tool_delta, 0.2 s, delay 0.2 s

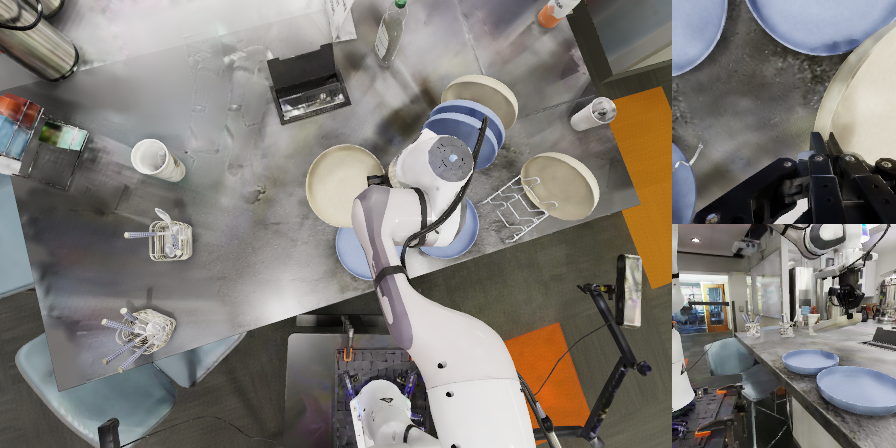R 171 802 181, -7 99 11, -99 -6 -15, 6. Camera 988, 6 99 9, 100 -6 0

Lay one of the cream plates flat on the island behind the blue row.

R473573585464508518494
